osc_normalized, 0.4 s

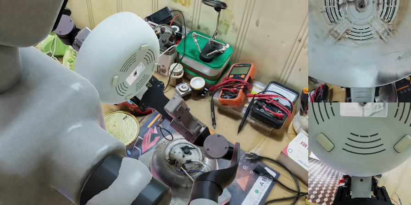R 316 28 318, 1 97 24, 93 -10 37, 41. L 334 39 275, 3 -95 -31, -93 9 -36, 41. Camera -109 -360 996, 48 37 -80, 61 -79 0

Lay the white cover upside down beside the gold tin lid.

[0.002, -0.002, 0.004, 0.000, 0.000, 0.000, -0.65, -0.001, 0.000, -0.005, 0.005, -0.002, -0.001, 1.00]
